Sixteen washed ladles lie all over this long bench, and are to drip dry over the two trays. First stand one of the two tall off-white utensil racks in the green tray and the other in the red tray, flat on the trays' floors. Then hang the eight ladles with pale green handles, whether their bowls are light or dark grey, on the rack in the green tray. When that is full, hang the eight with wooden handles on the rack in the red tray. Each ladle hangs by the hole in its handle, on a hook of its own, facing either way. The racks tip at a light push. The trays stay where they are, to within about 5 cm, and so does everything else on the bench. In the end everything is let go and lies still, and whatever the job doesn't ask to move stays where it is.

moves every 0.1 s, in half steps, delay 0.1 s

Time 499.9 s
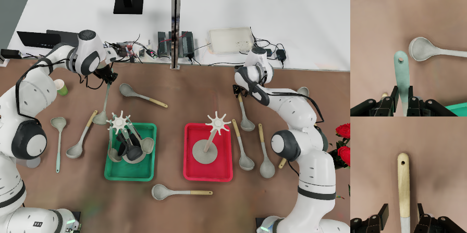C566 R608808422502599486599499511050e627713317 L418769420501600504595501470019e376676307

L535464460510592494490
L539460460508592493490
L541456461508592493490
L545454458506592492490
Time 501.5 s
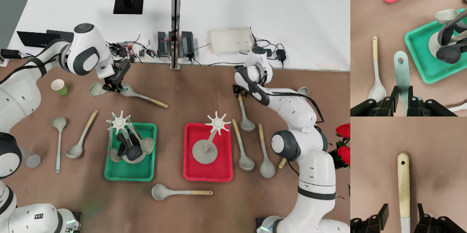C566 R608808422502599486599499511050e627713317 L440740390516598489452498412019e371663294

L545454449485588474490
L546456452480588474490
L549458454477588474490
L548462457476586476490
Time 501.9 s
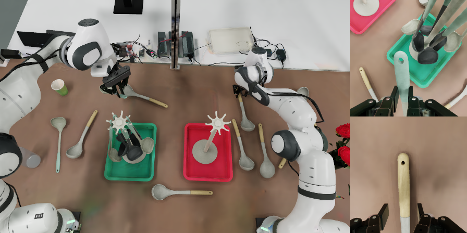C566 R608808422502599486599499511050e627713317 L444733379513596475419496441019e372665296

L548466460475586478490
L544470464476582481490
L540474467477580483490
L534484475479568484490
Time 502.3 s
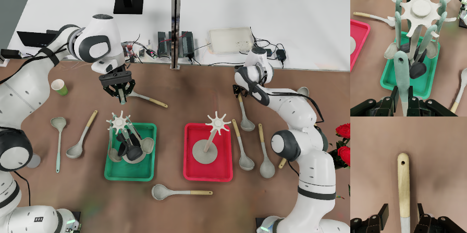C566 R608808422502599486599499511050e627713317 L449727368503591459402495480019e378671302

L529492479482558486490
L522502489485540485490
L515510497489528487490
L508512506493516487490
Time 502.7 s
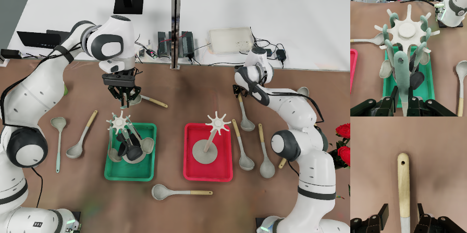C566 R608808422502599486599499511050e627713317 L453725361492587452400495507019e386678307

L502510513495512488490
L503508515497508489490
L503506515498506490490
L503506515498506490490
